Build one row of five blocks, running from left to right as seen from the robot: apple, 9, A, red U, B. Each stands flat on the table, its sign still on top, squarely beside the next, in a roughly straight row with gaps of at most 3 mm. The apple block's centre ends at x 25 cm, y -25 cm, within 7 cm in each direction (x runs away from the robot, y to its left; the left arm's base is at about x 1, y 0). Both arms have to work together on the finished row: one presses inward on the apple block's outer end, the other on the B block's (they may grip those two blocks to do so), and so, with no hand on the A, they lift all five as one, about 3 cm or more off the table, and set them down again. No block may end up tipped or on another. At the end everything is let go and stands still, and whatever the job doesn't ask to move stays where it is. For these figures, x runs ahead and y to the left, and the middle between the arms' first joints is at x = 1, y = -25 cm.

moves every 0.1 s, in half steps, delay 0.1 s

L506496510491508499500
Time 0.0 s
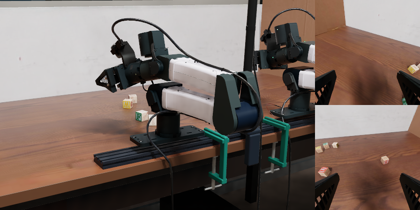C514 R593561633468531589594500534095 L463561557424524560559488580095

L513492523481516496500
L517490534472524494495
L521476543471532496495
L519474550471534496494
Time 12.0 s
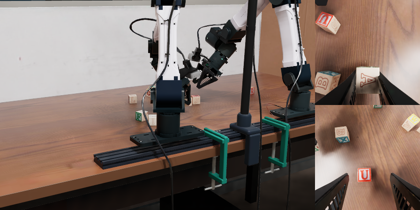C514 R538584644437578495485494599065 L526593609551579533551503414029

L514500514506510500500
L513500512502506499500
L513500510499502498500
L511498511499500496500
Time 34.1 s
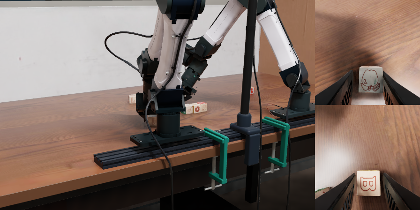C514 R512599624443580480467500594038 L496599575497581558600500505038

R505510496497498499490 L506502500499500498490
R503506497499498498490 L504502499499500498490
R504504499500498500490 L502500499500500500490
R504502499500498500490 L500500500500500500495
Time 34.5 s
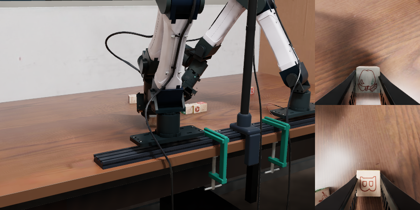C514 R512600624444580480466500594029 L497599575498581558600500505030

R504502499498500501495 L500500500500500500495
R502502499498500501495 L500500500500500500495
R502498499500500500495 L500498500500500500505
R503494501500500500505
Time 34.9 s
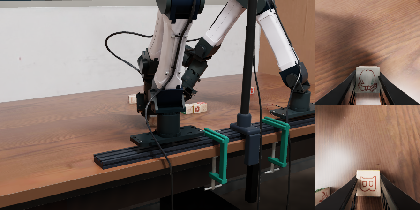C514 R512600623444580479466500594029 L497599575498581558600500505030

R503478501501500502500 L499484503504500500500
R503462501503502503500 L498472505508500503500
R511448502504502505500 L496448517515500505500
R519436505505502507500 L494432528520500507500
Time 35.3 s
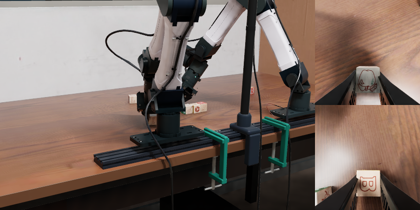C514 R514599622445581478466502594029 L497596574497581559600500504030

R538426509506502510500 L503418546524512508500
R554424511507500512500 L509408563528526511500
R572438513506498510500 L515424567521538511500
R577450511508494510500 L521444565517548511500
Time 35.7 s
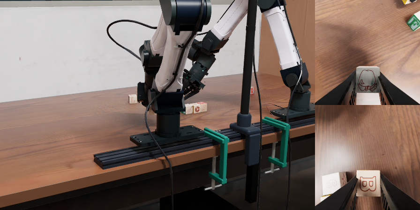C514 R524592622443580479466501594029 L498587581500575566600504495030

R578462507508490510500 L526462561512554508500
R577468505508486510500 L528468562512556508500
R575470505510484509500 L528468560512558508500
R574472503511484511500 L525470559511556506500
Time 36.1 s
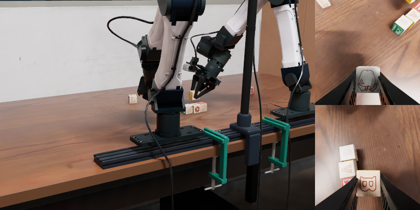C514 R537590622444580476463502593029 L502587586513576564596505473030

R569472508519484516500 L529472558511558506500
R566472509527484520500 L534474555511560506500
R562476504523484515500 L532474556513560506500
R558480501517486511500 L533474558512560504500
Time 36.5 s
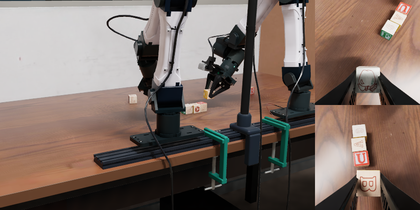C514 R549589622442578478458494590029 L505587592528577557586506450030

R543492505508488503500 L533476558511560502500
R528500511502488499500 L535478557513560501500
R504508505501488497500 L538484554513558501500
R484516504501490497500 L538492548513556499500
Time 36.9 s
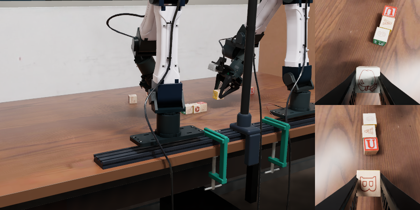C514 R555592621445579473452497588029 L509588599542579545568505427030

R478512504501494497500 L536502531508548499500
R477506507 L530508516507540497500
R479502512503500497500 L527508509507532495500
R484496515 L520498512507524495500
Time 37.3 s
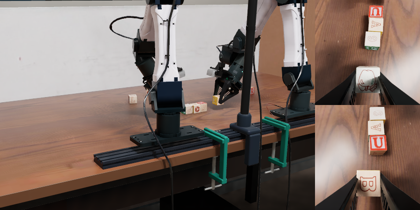C514 R554595619448579469449499586029 L513592599549580535555503416030

R484498515 L518494519509518496500
R486500514504502499500 L518494523511516496500
R486500514 L516496524511514496500
R488496513 L513498523507508495500
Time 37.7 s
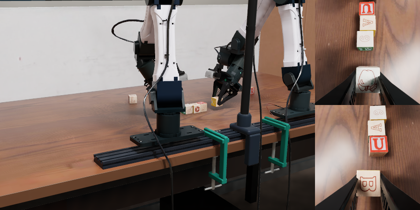C514 R553597618449580468449501586029 L514595599551580532550503414030

R484490515 L511496524505504496500
R484488515504502500500 L509496522502500495500
R485488517 L507492523504500494500
R486488518 L505490524505500496500
